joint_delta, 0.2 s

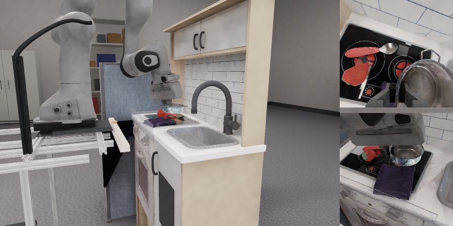R joints 21 21 -22 -161 -15 191 45, 378 -7 62, 17 -8 -98, 26 -96 12, 4. Camera 31 -973 215, 34 92 -17, 94 -35 0

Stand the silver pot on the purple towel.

R579499460467571516544496
